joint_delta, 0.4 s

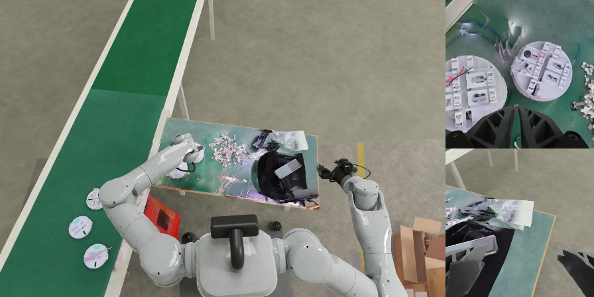R joints -143 -37 143 -117 60 37 17, 389 -442 219, 80 15 -58, 16 -99 -3, 79. L joints 11 -47 1 -92 -147 10 74, 512 183 118, 34 10 -94, 41 -91 5, 4. Camera -105 27 1299, 49 -1 -87, -5 -100 -2

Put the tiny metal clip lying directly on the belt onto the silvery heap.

L492417532560542553437496
